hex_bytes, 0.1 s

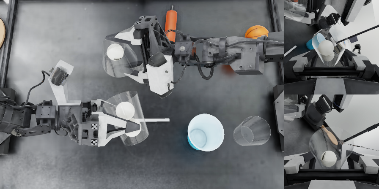R -68 592 271, -94 32 14, -17 -77 62, 67. L -30 583 114, 98 21 4, 20 -85 -50, 67. Camera 809, -1 96 28, 100 1 0

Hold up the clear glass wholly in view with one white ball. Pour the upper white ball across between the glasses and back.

7A28138608087AE8D32F77D779177285C8008B7357
